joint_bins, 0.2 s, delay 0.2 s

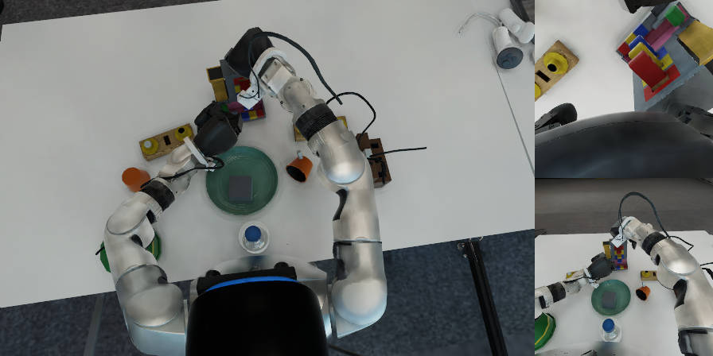R joints -87 -20 77 60 -24 -12 14, 457 -36 168, 16 -16 -97, 64 77 -2, 84, tips -30 34 121, -30 132 123, -53 48 55. L joints -47 34 -75 31 87 22 34, 425 68 81, 87 9 -49, 10 -100 -1, 11, tips 22 72 119, 26 99 116, 58 47 55. Camera 61 -17 725, 29 -3 -96, -10 -100 0

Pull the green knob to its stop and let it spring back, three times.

128 128 128 128 128 128 128 239 128 128 128 128 128 128 128 128 128 127 126 128 129 125 124 124 89 129 126 128 129 130 128 128 128 128
